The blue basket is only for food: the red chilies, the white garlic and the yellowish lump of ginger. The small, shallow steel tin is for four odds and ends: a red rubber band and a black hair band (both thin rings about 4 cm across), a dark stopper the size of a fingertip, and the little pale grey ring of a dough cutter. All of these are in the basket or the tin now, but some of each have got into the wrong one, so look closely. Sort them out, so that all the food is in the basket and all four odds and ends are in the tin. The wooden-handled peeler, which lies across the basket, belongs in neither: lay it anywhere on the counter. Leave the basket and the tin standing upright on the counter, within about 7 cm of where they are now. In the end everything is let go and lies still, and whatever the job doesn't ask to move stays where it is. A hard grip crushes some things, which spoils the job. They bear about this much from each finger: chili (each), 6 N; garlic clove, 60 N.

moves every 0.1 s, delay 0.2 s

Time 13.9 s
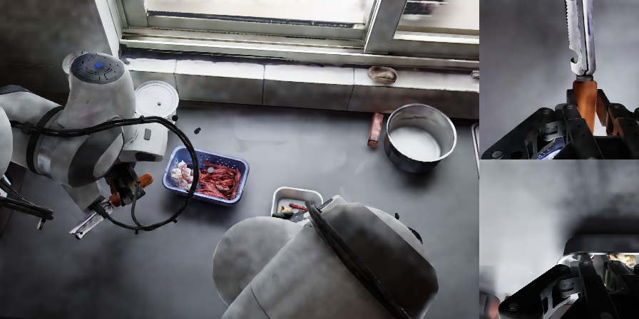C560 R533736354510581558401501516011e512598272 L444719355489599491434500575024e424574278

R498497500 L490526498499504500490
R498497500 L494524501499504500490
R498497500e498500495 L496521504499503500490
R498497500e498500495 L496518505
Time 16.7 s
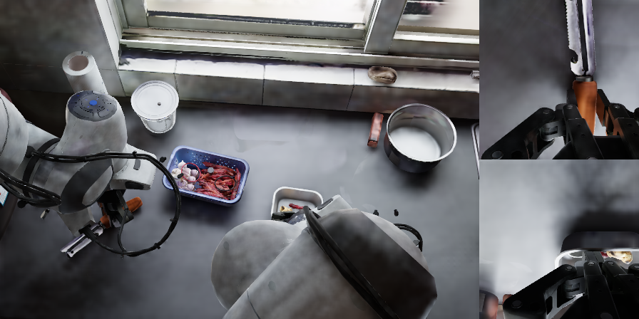C560 R533735354509581558401500515003e512598271 L437736352488599490437500578024e425579292

L500499500500500500518
L500499500500500500518
L500499500500500500518
L500499500500500500510
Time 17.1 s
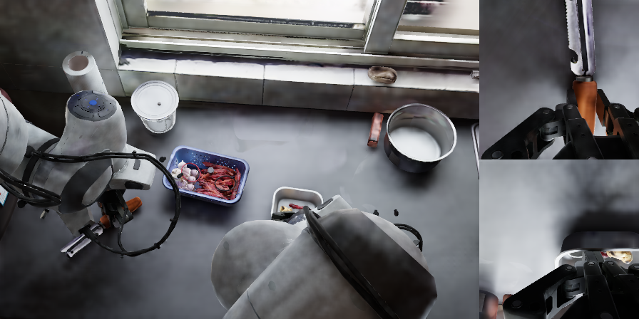C560 R533735354509581558401500515003e512598271 L437736352488599490437500577028e425579292

hold
hold
hold
hold
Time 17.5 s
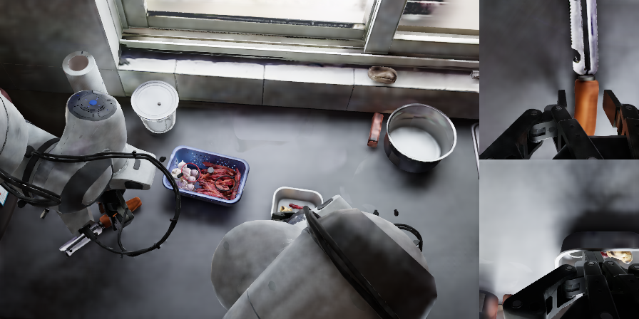C560 R533735354509581558401500515003e512598271 L437736352488599490437500577042e425579292

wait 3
R500493501 L500488499
R500487500 L500476499
R505474502499500500498 L502455501501505499500
R512464500497501500498 L504437501501509497500
R526471498492501500498 L514438506502514496500
R537483494488502500498 L523446510502517495500
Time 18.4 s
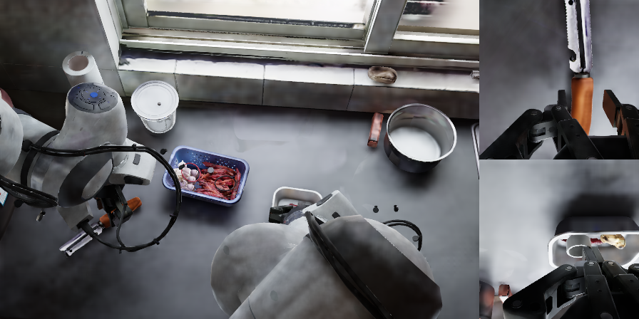C560 R532730358508578562401499514003e513596269 L437730353486598489438500579042e424577287

R541495491485501500498 L529460512501518494500
R543503493485501500498 L537479516500519494486
R544508495485500500498 L542493520499519494486
R543511497485500500498 L545501522498519495487
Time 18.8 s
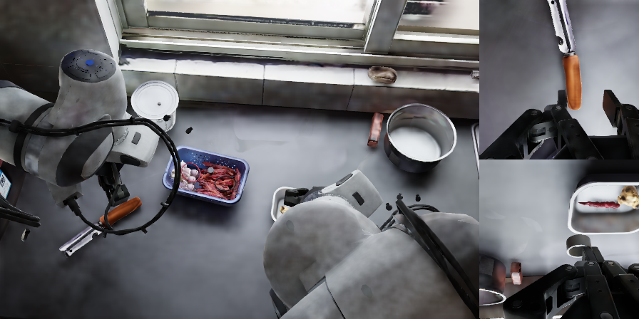C560 R539721361508579560401499515003e525587268 L442714357487599494451499587042e423573274

R540518498486500500498 L547507525498520494500
R535524500486500500498 L549510527497521494500
R527525501488500500498 L543511525497519494500
R519526502491500499498 L544512526498520494500
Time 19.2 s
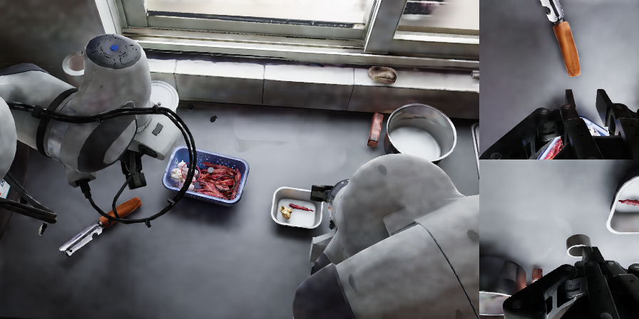C560 R551723361507584553401498515003e537583275 L453710363489599498469499595028e424574276

R513527501493501499498 L545511527498522494500
R508523500494501498498 L536510521499518494500
R507524500495502497498 L535511521499519494500
R508523501496502496498 L533513519499520494500
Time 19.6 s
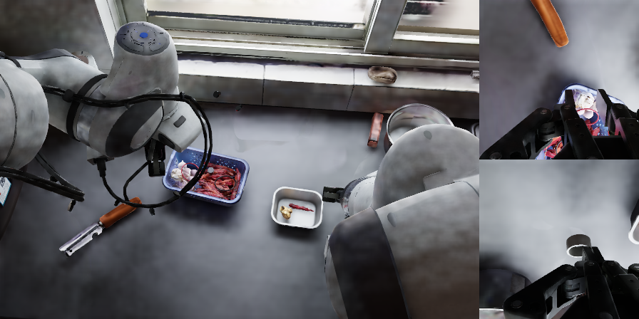C560 R555728361504587549401497514003e542584282 L464711369491600499489500599028e427576283

R508521501496502497498 L529513517499517494500
R509520501496501497498 L527516515499518494500
R510518502496501497498 L524518513499517494500
R511516502496502497498 L522518511499517494500
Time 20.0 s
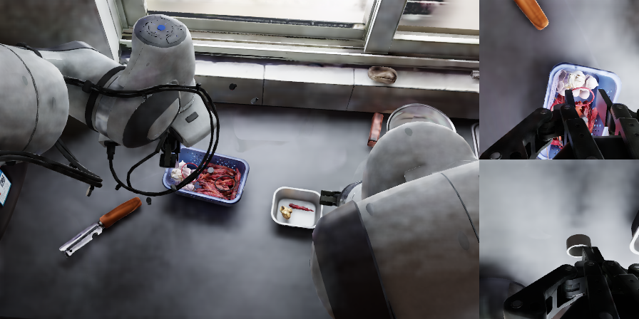C560 R554731361504588548401497514003e540586285 L471712374494600500507501600028e430578288

R510514502496502497498 L518516509499513494500
R509513501496502497498 L514516507500509495500
R509512501496501497498 L511516506500505496500
R509512501496501497498 L510516505500504496500
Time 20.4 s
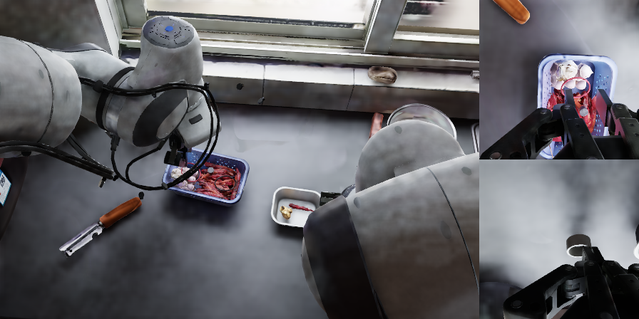C560 R554733361504588548401497514003e539588287 L475715376496600500522501598028e431580292

R509512501497502497498 L509516505500503496500
R509512501497502498498 L508515505500503497500
R508511501497502498498 L507515504499502497500
R506508501497501498498 L507513504499502497500
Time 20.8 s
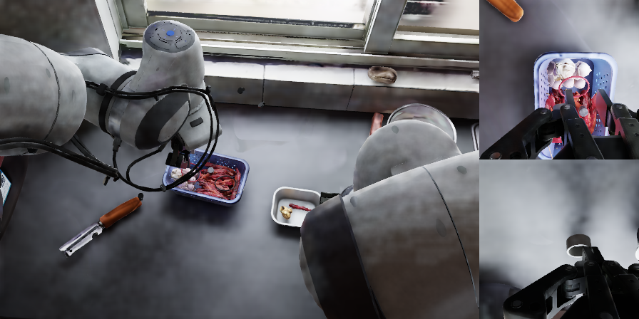C560 R555734361505588547401498514003e539589288 L476718376497600500525500597028e431581294

R504504500 L507511505500502497500
R501502499 L507509505500502497500
R501501497 L506508505500502497500
R500501496 L506507504500502497500
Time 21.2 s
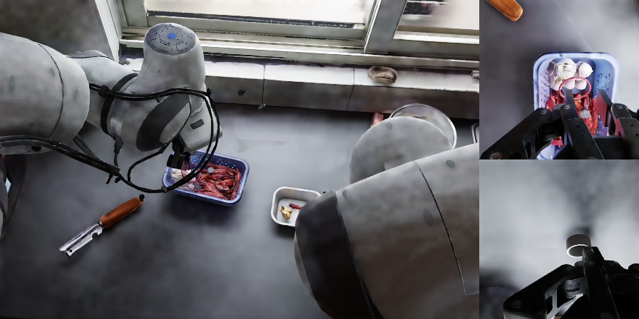C560 R557736362507589546401500515003e538590290 L476719376497600500525501597028e432581295

R500501496 L506507504500502497500
R500501496 L505507503
R500501496 L504506502
R500501496 L502503502
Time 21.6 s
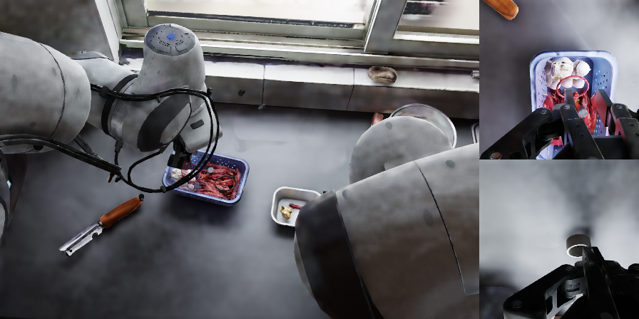C560 R557736362507589546401500515003e538590290 L477720377499600500526500597028e432582296

R500501496
R500501496
R500501496 L499498500
R500501496 L498499499
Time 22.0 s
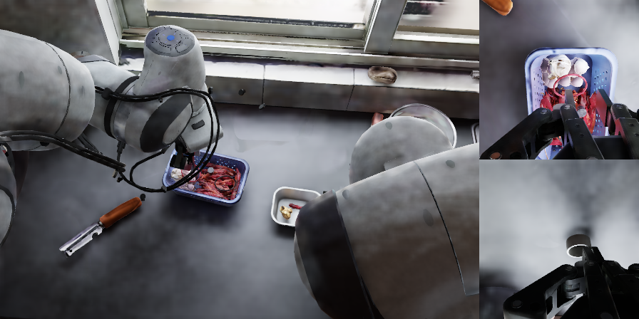C560 R557736362507589546401500515003e538590290 L478722378500600500527500596028e432583298

R500501496 L498499499
R500501496 L498499499
R500501496 L499499499
R500501496 L499499498
R500501496 L499499498
R500501496 L499499498
R500501496499500500514 L499499498500500500490
R500501496499500500509 L499499498500500500490
R500501496499500500509 L499499498500500500491
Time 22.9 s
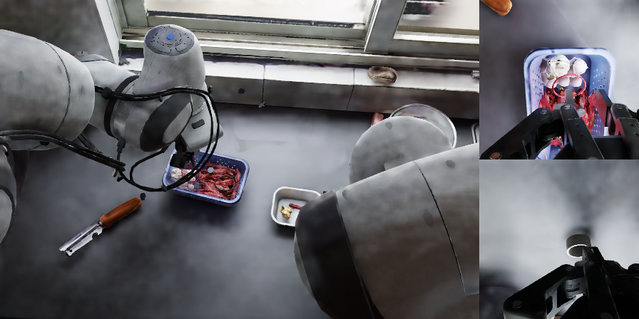C560 R557736362507589546401500515003e538590290 L478722378500600500526500596028e432583298

R500499498 L499499498
R499498500 L499499498
R499498500 L499499498
R499498500 L499499498
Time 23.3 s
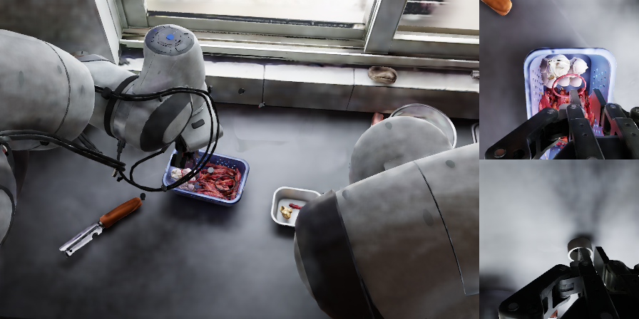C560 R557737361507589544401501515011e538590290 L478722378500600500526500596018e432583298

R499498500 L499499498
R499498500 L499499499
R499498500
R499498500
R499487499
R500476499
R499467498495499502509
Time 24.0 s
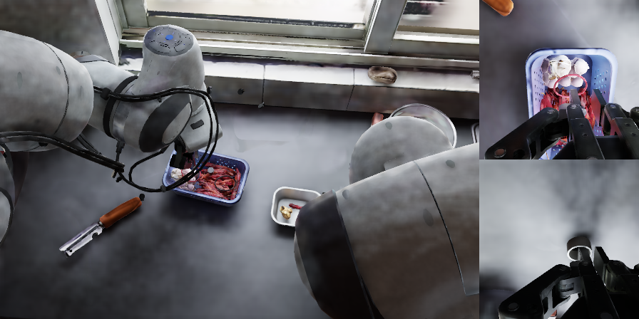C560 R557736362507589545401500515011e538590289 L478721377500600500526500596018e432582297

R497462494488498504509
R492464490481496507508
R490462492478495510500
R488467493476494511500e555475457
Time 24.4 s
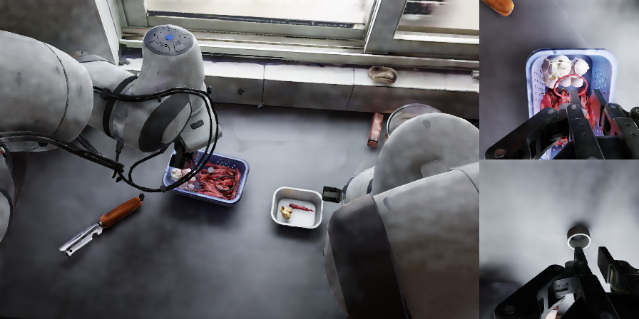C560 R557732361507592539401500516020e545584284 L477721377500600500526500596018e432582297

R483474491472493512500e530484467
R471482487469492514500e510493482
R463488487469491516500
R464492491472492515500 L501503501497499497500
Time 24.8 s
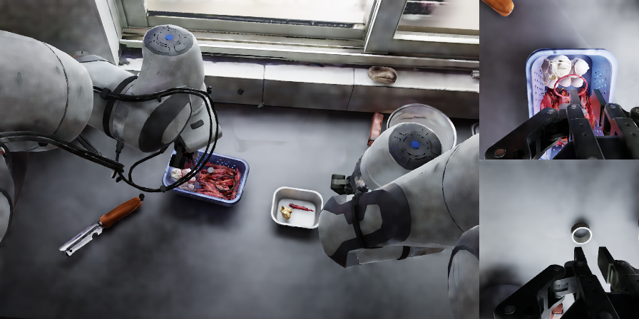C560 R558725359501598520401498516020e561577275 L477721377500600500526500596018e432582297

R472498494474493513500 L502505501493499494500
R477504495474494512500 L502508502490498492500
R479507498474494512500e468522544 L502510505489498491500
R480508501474494513500e462529550 L505514507491499493500
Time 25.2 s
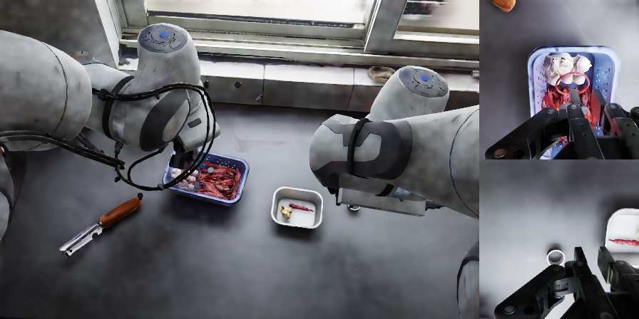C560 R551722354487599491401488513020e562577275 L478721377504600497526502597018e432583298

R480508504474493513500 L508517508494499496500
R480507507475493512500 L510519507496500498500
R479507507475493513500 L511518505497500498500
R479506507475494514500e465551557 L510516506
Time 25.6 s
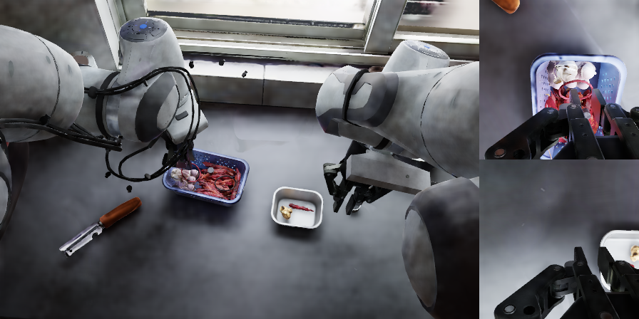C560 R549723351478590462403482514020e555584287 L476724377510599490524508597018e431584301

R480504507474494515500e468557557 L509514507
R481506509480495513500 L508512508
R481508510486495511500 L508510508
R480507509492496510500 L508509508
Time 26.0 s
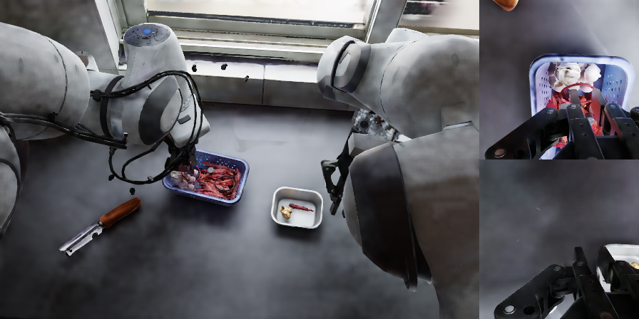C560 R548724350473576442404478516020e549594300 L477727376510599488525509597018e431585303

R480502507496497510500e483523514 L507509508
R479496507498499510500e487514507 L507508508
R480492507500499509500 L507508508
R481491506500499508500 L507507508
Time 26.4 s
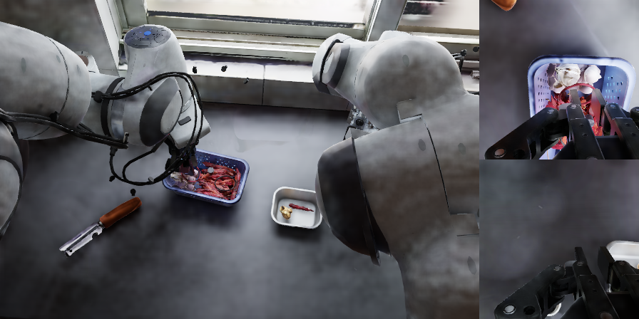C560 R548729351473570434404478516020e545603307 L477728376510599488525509597018e431586303

R480491505500498508500 L507507508
R479492504500498508500 L507507507
R483495504500498506500 L505505505
R489498503500499504500 L503503503
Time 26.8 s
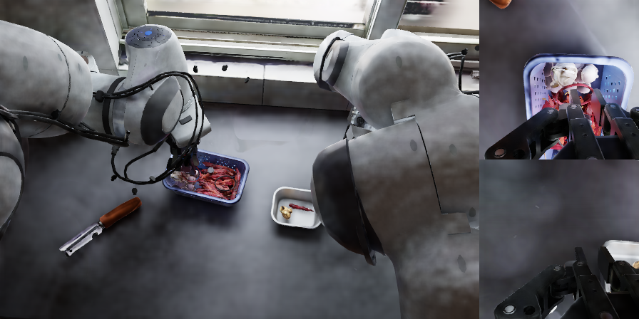C560 R547728351471569434405475517020e544604308 L478729377511599488524509597018e431587305

R496500501
R500501500 L499498499
L498497498
L498497498
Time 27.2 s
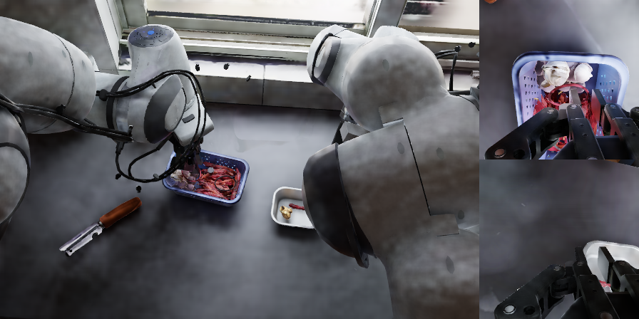C560 R543727352469568433405471515020e542605308 L479730378512599488524509597018e431588307

L498497498
L498497498
L498497498
L498497498
L498498498
L498498498
L498499497
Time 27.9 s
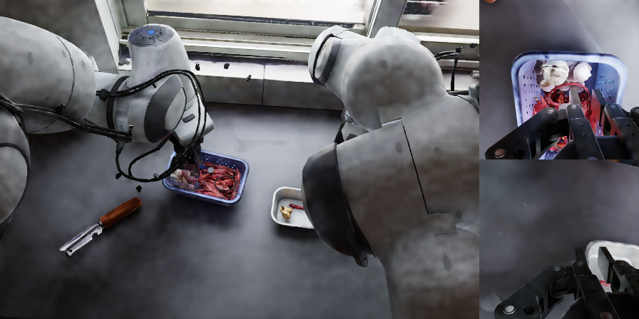C560 R543727352469568433405471515020e542605308 L479730379512599488524509597018e431588307

L498500497
L498500497
L498500497
R498499500 L498500498
